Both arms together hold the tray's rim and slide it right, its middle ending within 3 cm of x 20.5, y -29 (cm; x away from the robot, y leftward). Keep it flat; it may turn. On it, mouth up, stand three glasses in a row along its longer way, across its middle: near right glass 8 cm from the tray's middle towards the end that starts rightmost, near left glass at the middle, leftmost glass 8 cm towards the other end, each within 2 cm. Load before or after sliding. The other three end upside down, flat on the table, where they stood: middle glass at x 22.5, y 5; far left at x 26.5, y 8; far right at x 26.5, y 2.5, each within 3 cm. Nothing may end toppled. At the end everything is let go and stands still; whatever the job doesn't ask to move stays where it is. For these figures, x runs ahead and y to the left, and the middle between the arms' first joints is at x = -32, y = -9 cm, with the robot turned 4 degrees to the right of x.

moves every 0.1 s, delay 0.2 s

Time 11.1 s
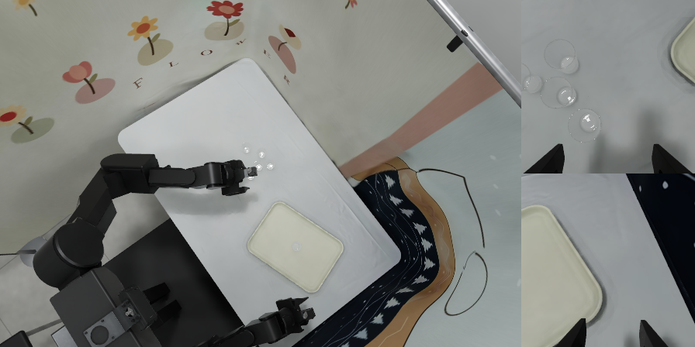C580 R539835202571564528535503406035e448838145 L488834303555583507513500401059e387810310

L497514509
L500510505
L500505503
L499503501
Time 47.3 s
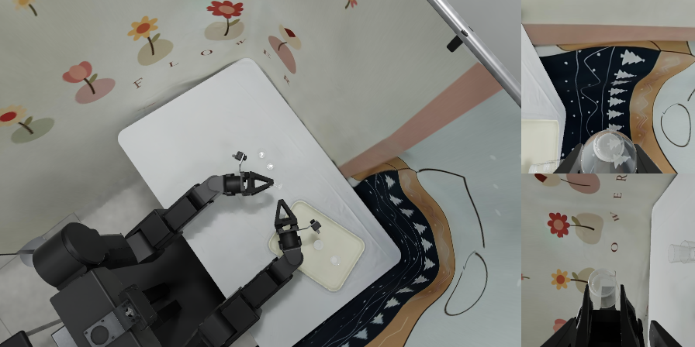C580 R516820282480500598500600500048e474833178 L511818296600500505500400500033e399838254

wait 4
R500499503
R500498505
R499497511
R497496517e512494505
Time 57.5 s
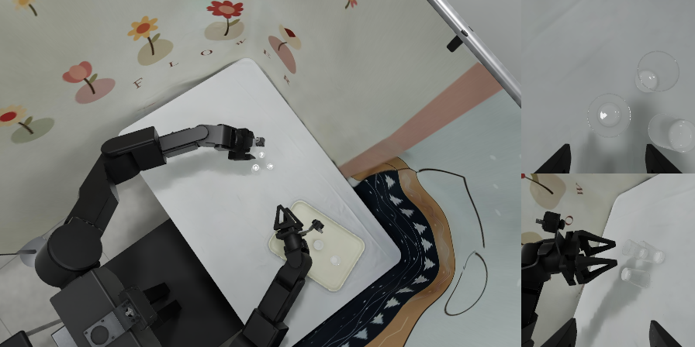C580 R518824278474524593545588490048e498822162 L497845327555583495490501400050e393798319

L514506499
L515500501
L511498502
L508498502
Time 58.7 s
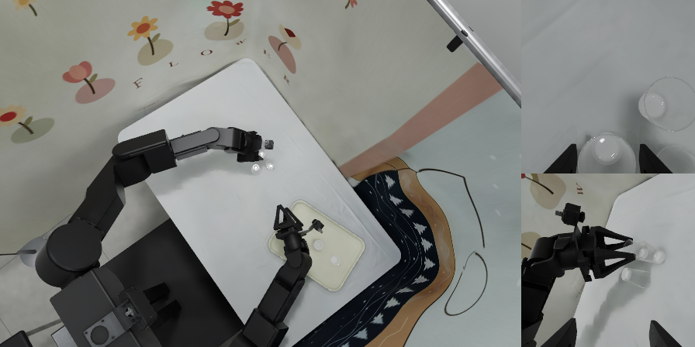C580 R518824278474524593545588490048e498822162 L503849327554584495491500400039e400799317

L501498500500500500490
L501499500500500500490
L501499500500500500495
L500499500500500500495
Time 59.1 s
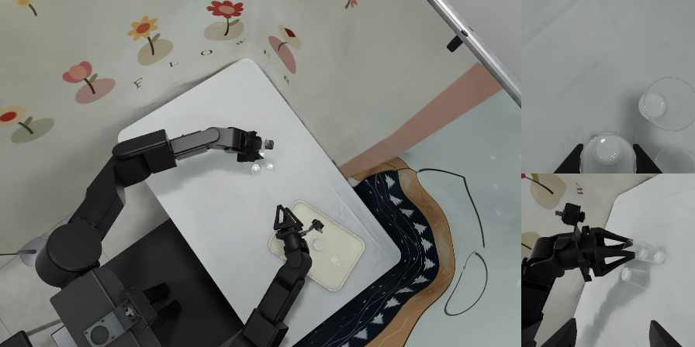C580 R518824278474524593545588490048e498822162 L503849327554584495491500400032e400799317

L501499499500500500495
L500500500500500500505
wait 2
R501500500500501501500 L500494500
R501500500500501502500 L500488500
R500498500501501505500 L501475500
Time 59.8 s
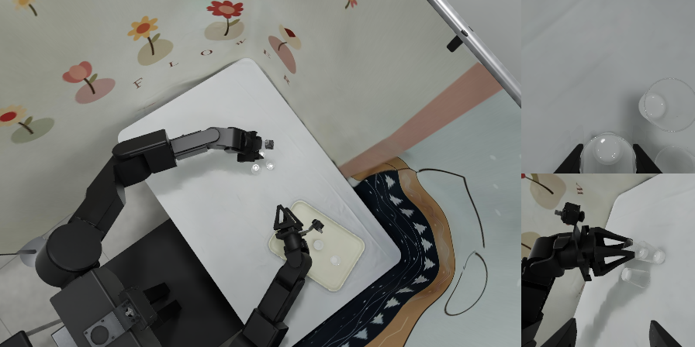C580 R518824278474524593545588490048e498822162 L503849327554584495491500400032e400799317

R500497500502502507500 L501465500499500498500
R500497499502502508500 L502459499495496494500
R499498499502502509500 L500461500491492492500
R500497499503502509500 L499474492484489490500
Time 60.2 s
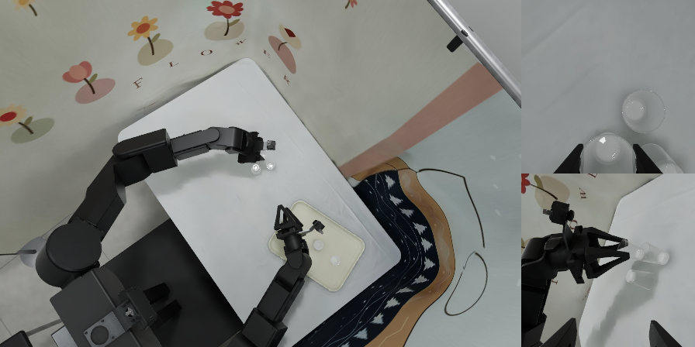C580 R518823278474521594540591490048e496823163 L504840324554584492491496401032e400798317

R500496500503502509500 L499485486479487488500
R501497500503503509500 L496500479475486489500
R501497499503503509500 L499502474474486488500
R500497499502502509500 L503497471473485486500
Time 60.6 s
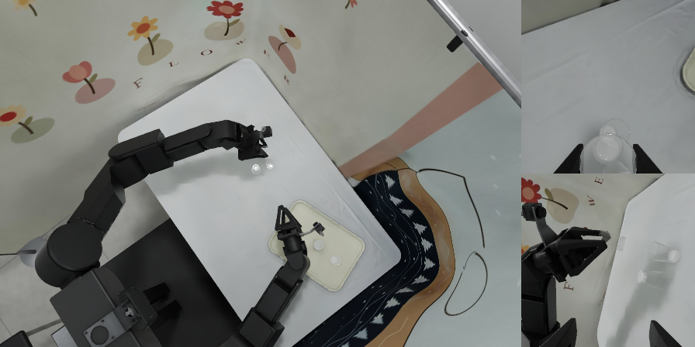C580 R518822277475514596527596493048e493825163 L505828321570569482509467406032e396804314

R500497499502502509500 L501495473473485486500e490540461
R501495500503502509500 L500496475474485486500
R500496499503503509500 L501495475473484485500
R500497500503503509500 L500495475473485486500
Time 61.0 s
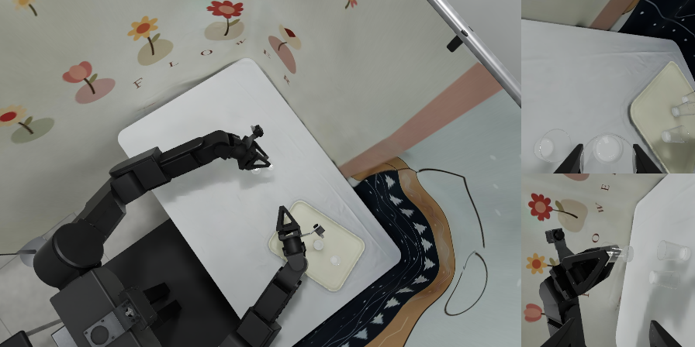C580 R518821277476509597517598495048e491826163 L508825313585548478517436425032e393816303

R499497500503502509500 L499495476473485486500
R500497505502502507500 L500495478473484487500
R499497509502501506500 L499496477472484487500
R498498512501500504500 L499495479476486487500
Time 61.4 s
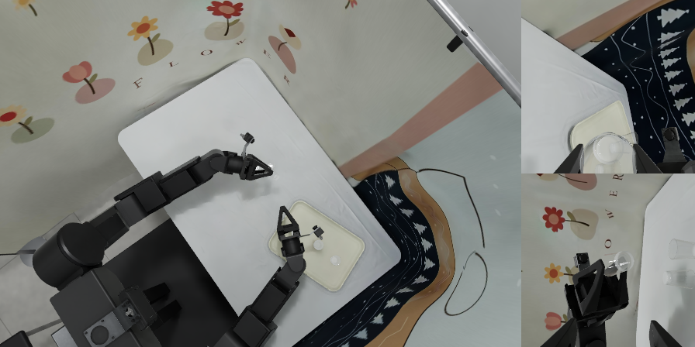C580 R518820278479503598505600498048e487828165 L510821304597519487513407465032e394830282

R499499514 L498497482479488489500
R502502511 L496500489485491493500
R502501509 L495502493490494496500
R503499506e501499507 L494504498495497499500
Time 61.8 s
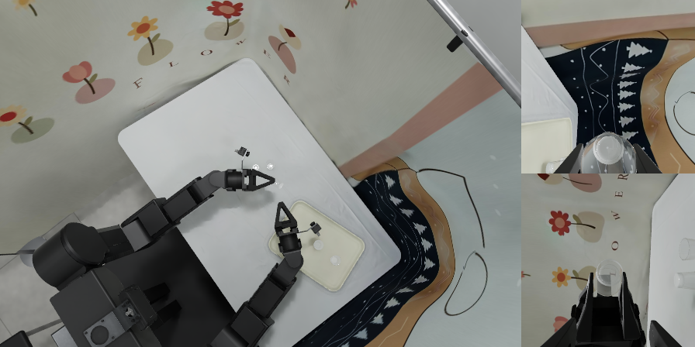C580 R516820281479500598501600500048e486829167 L512818297600502500502400493032e397836264

R503498504 L494506500
R504498503 L494506501
R505499502 L494506500
R505499501 L494506501
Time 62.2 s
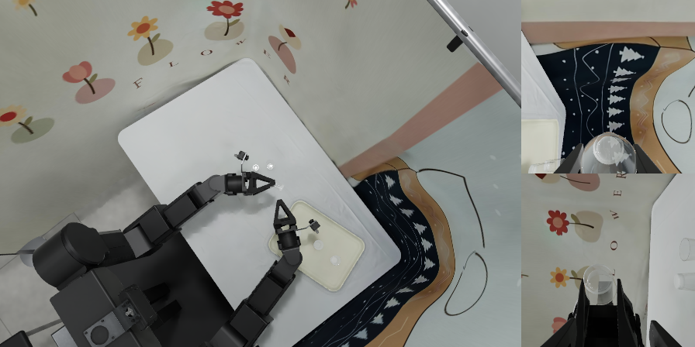C580 R515820282479501598501600500048e485829169 L512817296600499503499400499032e398837259

R504498501 L494507501
R503499501 L495506501
R502500500 L497503501
hold
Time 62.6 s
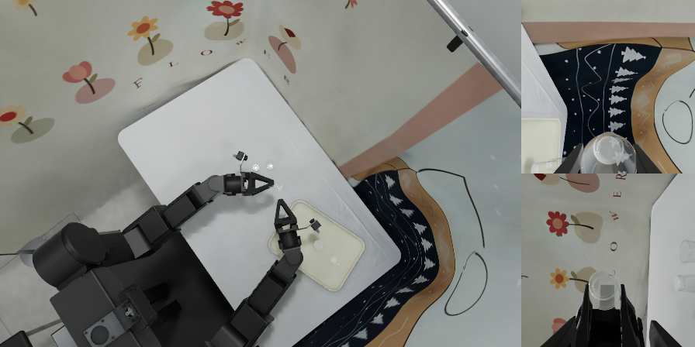C580 R516820283479501598501600499048e486829169 L511818296600500503500400499032e397837259

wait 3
R501499502
R500498505
R500497511
R498496516
R496496521
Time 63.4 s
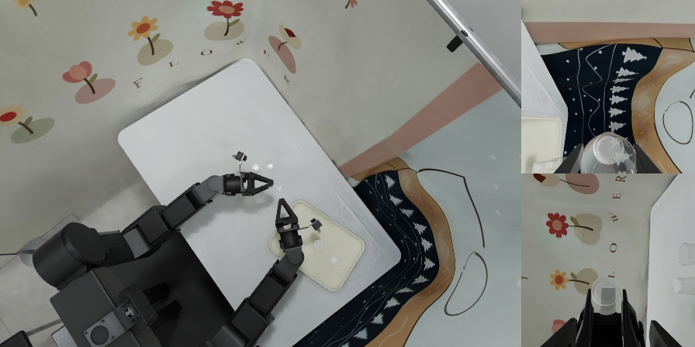C580 R517820284480501598501600499048e486828171 L511818296600500503500400499032e397837258

R494498522
R493500520
R493502517
R495502511
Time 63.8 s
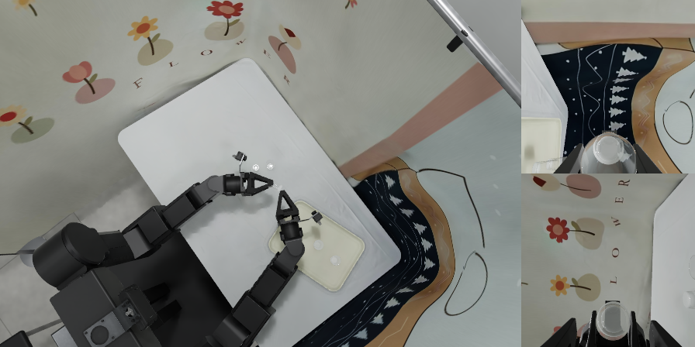C580 R517818290480501598500600499048e487827176 L511818296600500503500400499032e397837258

R496501508
R496501505
R496500504
R496500503500500500495
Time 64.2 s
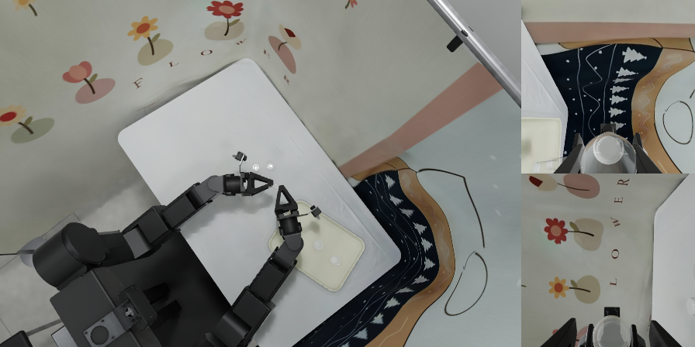C580 R516819293480501598500600499048e488826179 L511818296600500503500400499032e397837258

R496500503500500500495
R495500503501499500490
R495500502501499500490
R497502501500500500490
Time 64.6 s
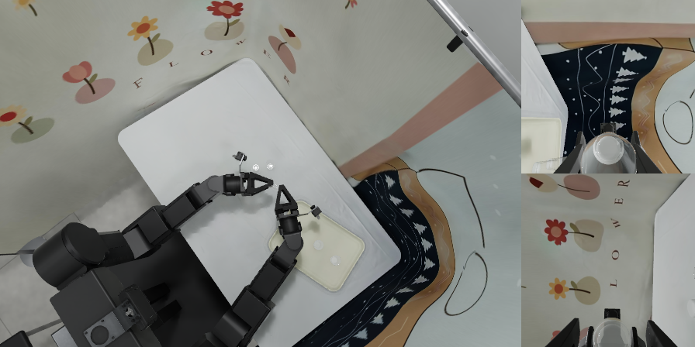C580 R516818294481500598500600500041e487826179 L511818296600500503500400500032e397837258

R498502501499500500490
R498501500500500500490
R498500500500500500490
R499500500500500500490
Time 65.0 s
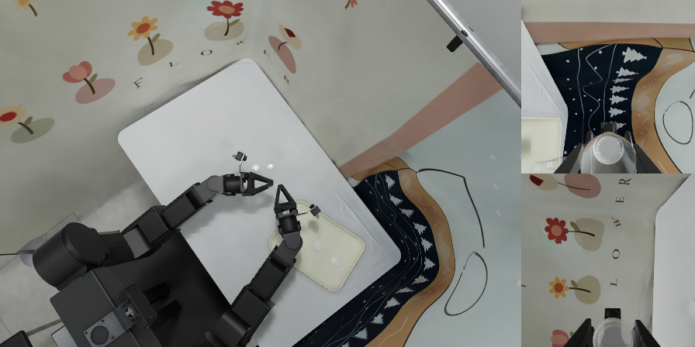C580 R516819294480501598500600499025e487826179 L511818296600500503500400499032e397837258

R500499500500500500495
R500500500500500500495
R499499500500500500495
R500500500500500500505
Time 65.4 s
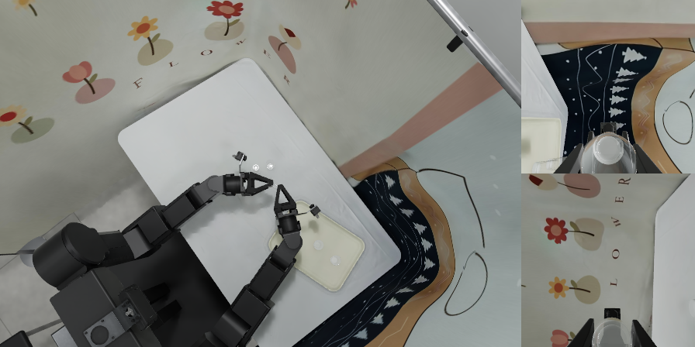C580 R516818294480501598500600499025e487826180 L511818296600500503500400500032e397837258

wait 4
L497501499500500500528
L494501499500500500528
R499502501498499496500 L487501500501500501519e482500509
R498502502497498492500 L481500502503501502500e477499512
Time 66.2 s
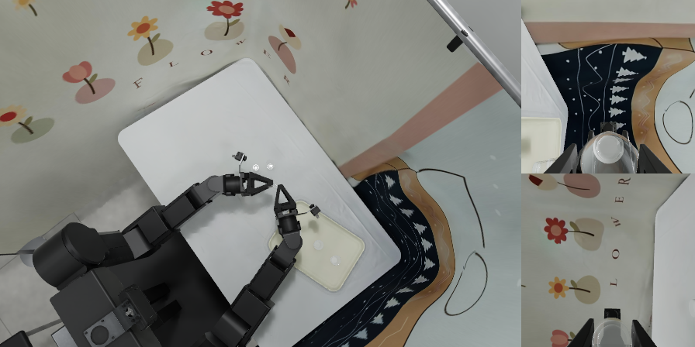C580 R516819294480501598500600499025e488826180 L510819295600500503500400500057e395837259

R497503502495497485500 L477501502510505506500
R500502503493496478500 L478501502513507508500
R501502503491495471500e531481496 L481501506520509512500
R500501504490494467500 L484502509524511515500
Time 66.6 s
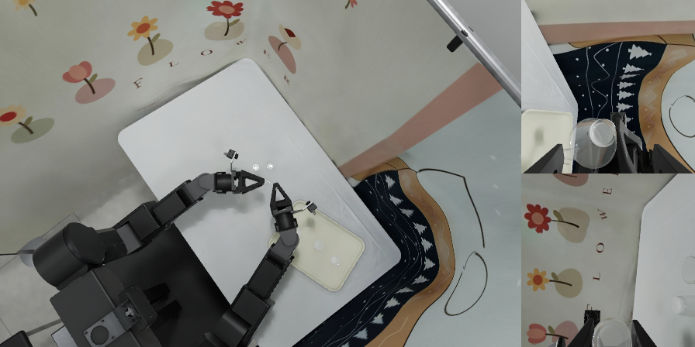C580 R512823296477513596519598491025e491824180 L501820297600506499506401491059e386836266

R497501505489492466500 L488500509525513516500
R497500506490493467500 L492496511526514516500
R496500506490493468500 L494491512527514515500
R496501505489493468500 L492494512527514515500
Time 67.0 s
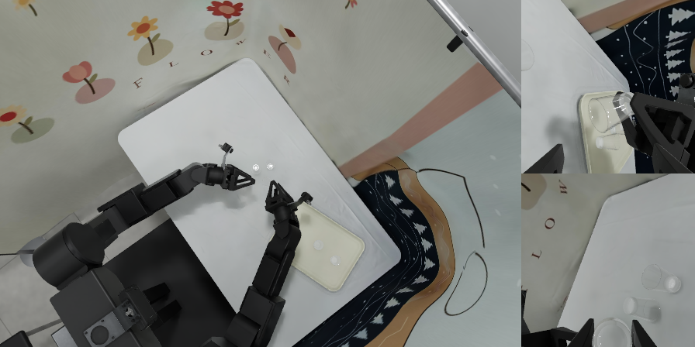C580 R511826299481540590563575480025e501816181 L494825301593534489526414456059e378829284

R497502505489493467500 L491497511526514516500
R495501505489492468500 L491498512526513516500
R496505504490493470500e510484513 L492495512526514515500
R497507504491494472500e506487513 L492496511526514515500
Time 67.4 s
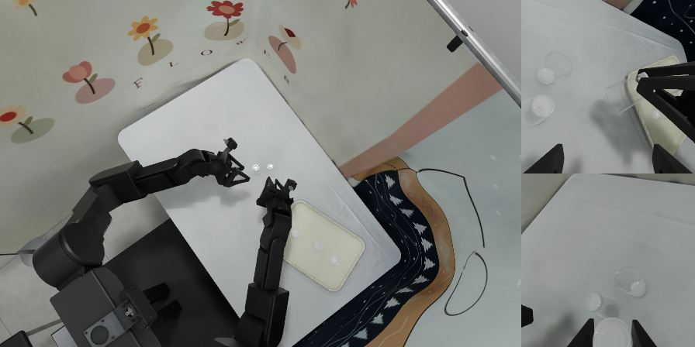C580 R509828301494558581589540478025e507809185 L489826305581557489532439427059e376818301

R496517504493496482500 L492497513526513515500e508471527
R493520506495495487500 L492497511525514515500
R500527503497498493500 L495497509519511512500
R505534499498500497500 L496496509516508509500
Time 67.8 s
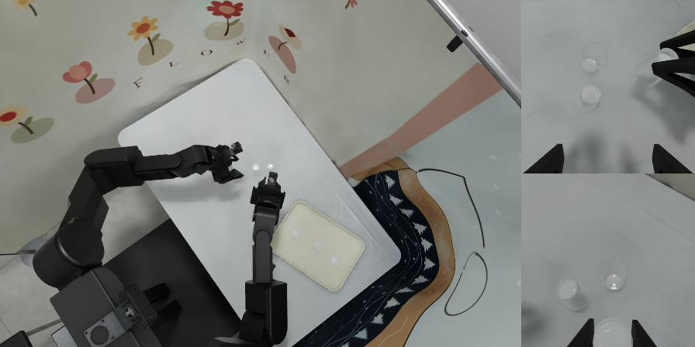C580 R507834303511566574599502483025e509805189 L483828310561579501524482405059e377805313

R506531497 L499496506511505505500
R502529496497501501500 L501496502505503502500
R499521497 L503494502503501500500
R500514497 L504493503
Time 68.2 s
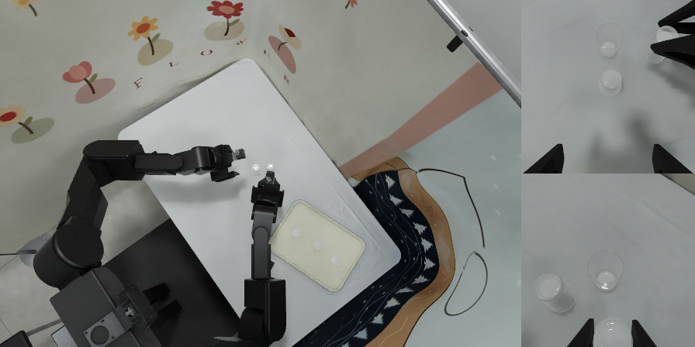C580 R509843304513566574599499484025e508805191 L481828312554584507517498402059e378800317

R500507498 L504493503e503491506
R500506498 L504493503e503492506
R499506498 L501495502
R499506498 L502498500
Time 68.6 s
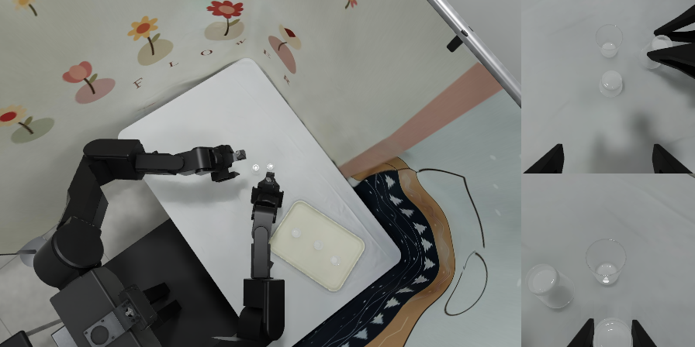C580 R509845303513567573599499484025e507806191 L481827312554584509517499401059e379799318

R500505498
R500505498
R500504498
R500503499
hold
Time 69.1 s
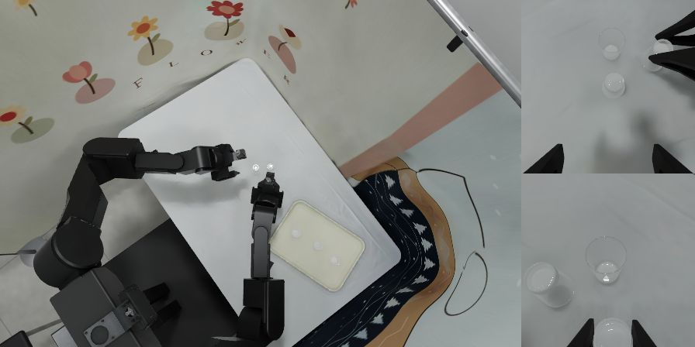C580 R509846303513567573599499483025e507806191 L481827313554584509517500401059e379798319

hold
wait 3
R500499500
R499495499500500500520
R499491497500500500520
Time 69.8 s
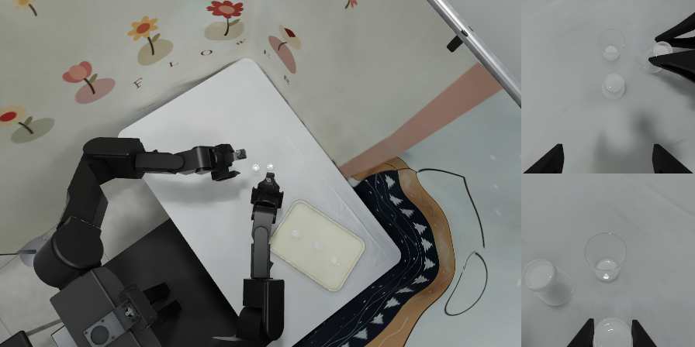C580 R509846303513567573599499483025e507807191 L482827313554584509517500401059e379798319

R500480493501500501513
R500469490502500502500 Le500494504
R507462482505502507500 L506501496e508496503
R511459476507503511500 L511502495
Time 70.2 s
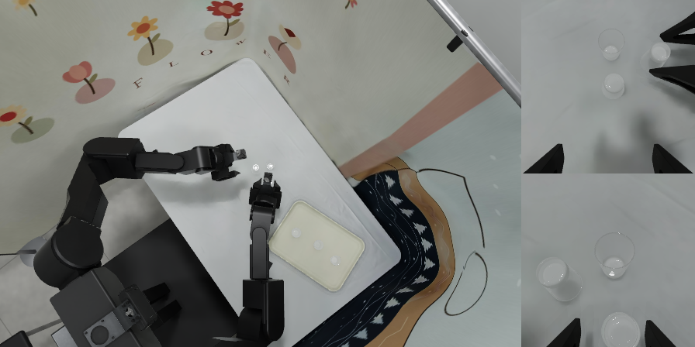C580 R507842301511569572599501484043e508807188 L482827312554584508517499401059e380798319

R515466471509505518507 L527505487501500500495
R514476469511505525507 L541509477499501500495
R516486469511507529500 L549514470498501500494
R517490471511508530500 L546516475
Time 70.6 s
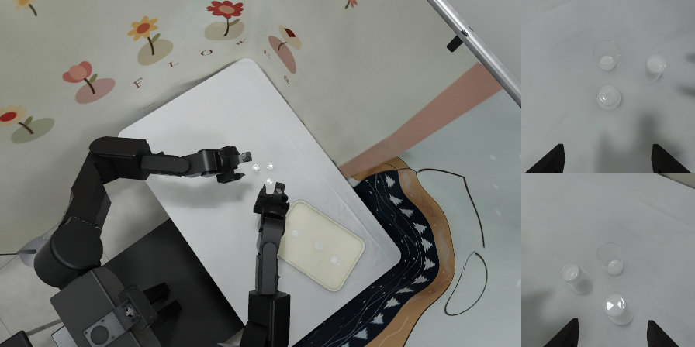C580 R510830293500563578595524481047e510808179 L488827309554584510517501401056e386798319

R517491473512508531500e480523470 L536521483
R516491473512507531500e477523474 L527524490
R516495476510508528500 L514522499
R515497480508507524500 L507519501
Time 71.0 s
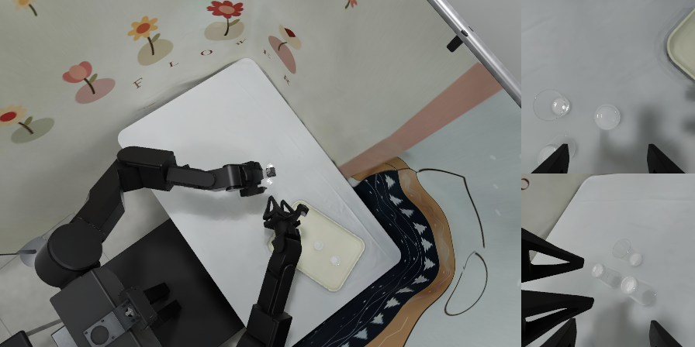C580 R514825282480541589568572482049e504817166 L506834299554583509516500401052e403803313

R512498485505505517500 L504511501
R510500489503503511500 L502508498
R504498494502501506500 L501505497
R504500497 L501504497
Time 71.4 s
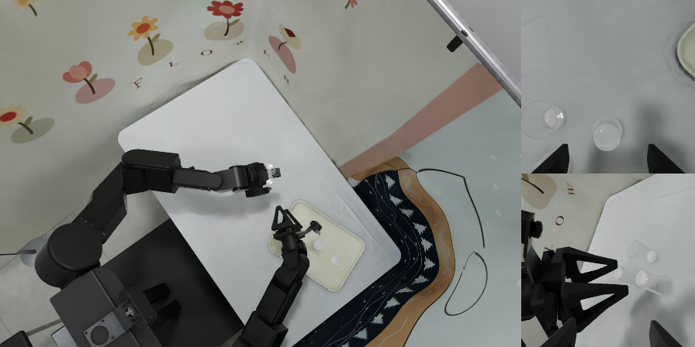C580 R517824276477527593546588486049e498821161 L507838301553584509517500401052e406804312

R501500498 L501504497
R501499499 L501504497
R501499499 L500503497
L499502499
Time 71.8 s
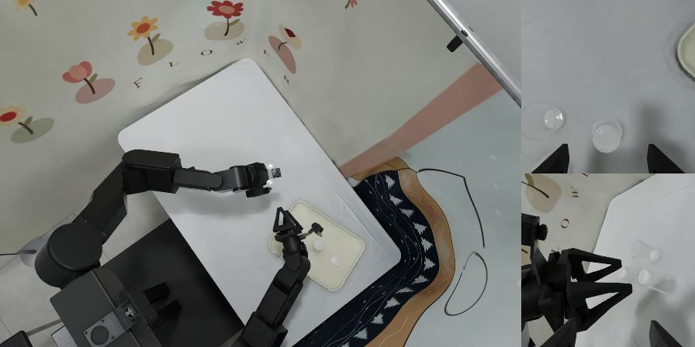C580 R518824276477526594545588486049e497822160 L508838300554584509517500401052e406804311

R501499499
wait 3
L500502500
L500504501
L500509501
L500512502
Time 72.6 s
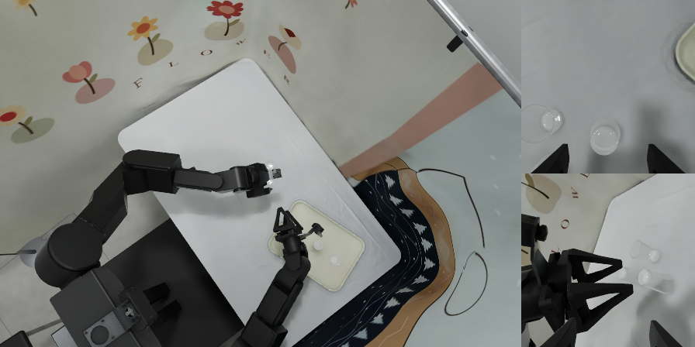C580 R518824276477526594545588486049e497822160 L508838300554584509517500401052e406805311

L500517501
L500521499
L499521498
L499518498
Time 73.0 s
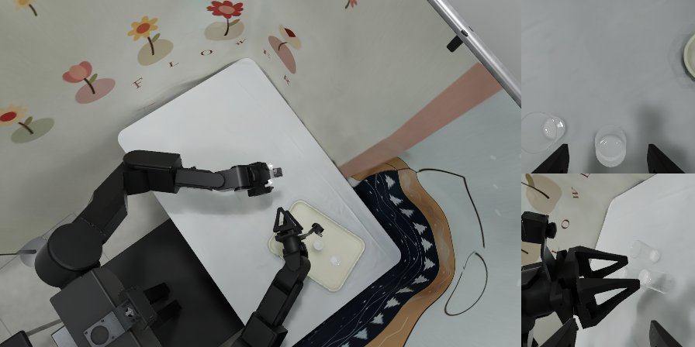C580 R518824276477526594545588486049e497822160 L510842302555583510517501401052e407805311

L499512499
L499510498
L498507497
L498506497
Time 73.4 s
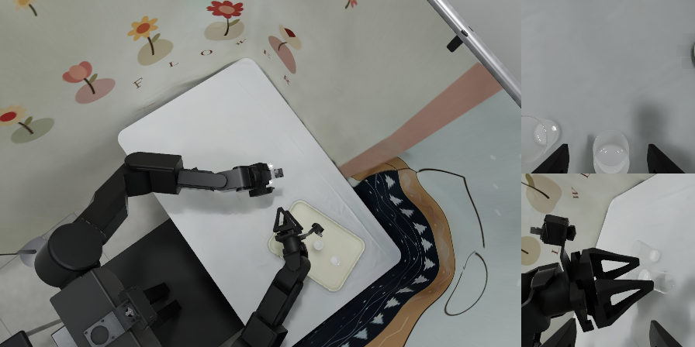C580 R518824276477526594545588486049e497822160 L510845302555583510517501401052e407806310

L497505497499500501495
L497505497499500501495
L498505497499501501490
L498505497499501500490
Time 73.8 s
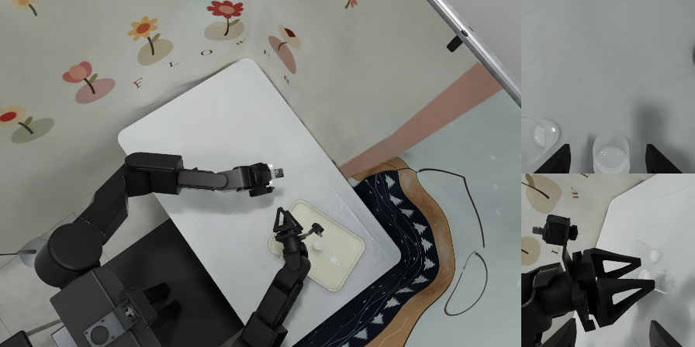C580 R518824276477526594545588486049e497822160 L510846302554583510517501401047e407806310

L498504499499500500490
L498503499500500501490
L499500500500500500490
L500499500500500500490
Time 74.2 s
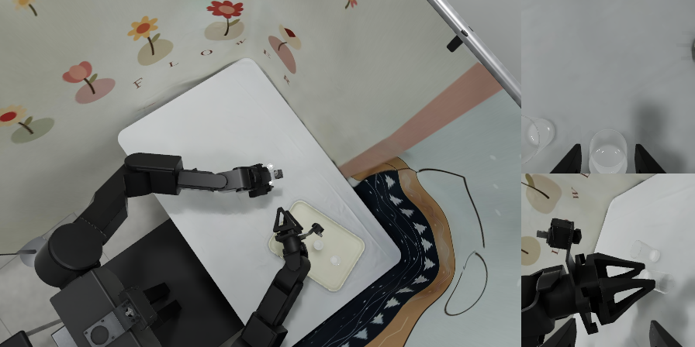C580 R518824276477526594545588486049e497822160 L510847301554583509516500401033e407806309

L500499500500500500490
L501499500500500500490
L500499500500500500490
L500499500500500500495
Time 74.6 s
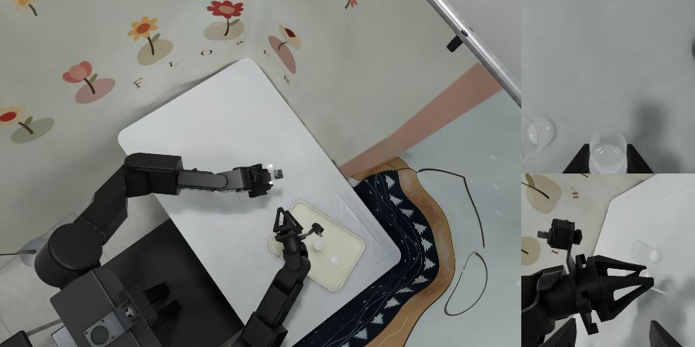C580 R518824276477526594545588486049e497822160 L510847301554584509516500401024e407807309

L501499500500500500495
L501499500500500500495
L501499500500500500505
hold
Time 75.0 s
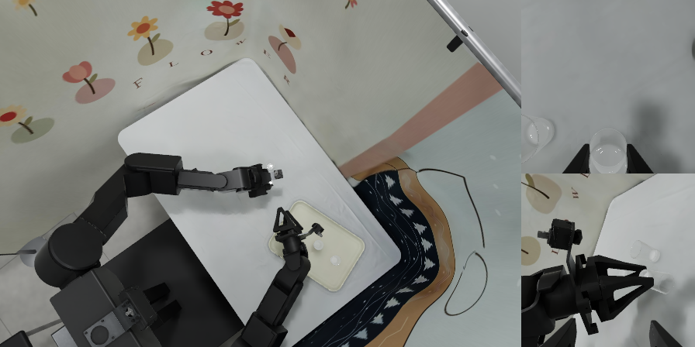C580 R518824276477526594545588486049e497822160 L510847301554584509516500401024e407807309

hold
L500495500
L500490500
L500479500
L501469502
L503457511501499497500
L501451521502497496500
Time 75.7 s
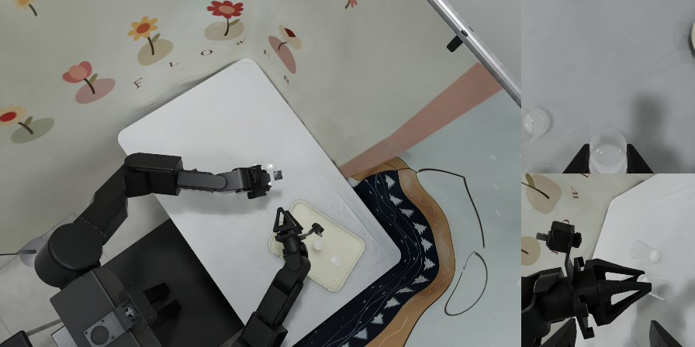C580 R518824276477526594545588486049e497822160 L508845299550586508516499401024e407805310

L495460538502494496500
L491471546502493497500
L488489554502491499500
L488500557501491499500
